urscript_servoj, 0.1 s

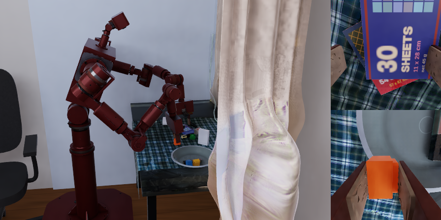R joints 157 -88 -98 -95 11 128 2, 406 -255 103, 18 3 -98, 18 -98 0, 23. L joints -6 95 -2 -55 -76 73 10, 505 79 49, 7 -17 -98, -94 -34 -1, 73. Camera 119 -1829 850, 13 93 -34, 99 -14 0
servoj([2.7407, -1.5276, -1.7188, -1.6641, 0.1916, 2.2326, 0.0401]) # right
rq_move(177) # right
servoj([-0.1125, 1.6662, -0.0332, -0.9541, -1.3252, 1.2701, 0.1745]) # left
rq_move(3) # left

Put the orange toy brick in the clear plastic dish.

servoj([2.7122, -1.4603, -1.6464, -1.6278, 0.1944, 2.1745, -0.0221]) # right
rq_move(255) # right
servoj([-0.1088, 1.6694, -0.0350, -0.9553, -1.3331, 1.2763, 0.1751]) # left
rq_move(0) # left
